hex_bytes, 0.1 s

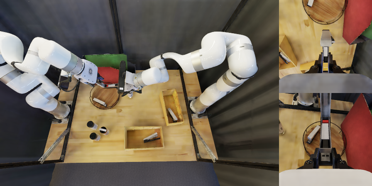R -129 722 387, -70 69 15, 3 -18 98, 23. L -217 609 368, 33 93 16, 3 -18 98, 11. Camera 1002, 0 90 43, 100 0 0

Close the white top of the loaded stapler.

800800800800800800FFF9477FB7DB7FF814803E87
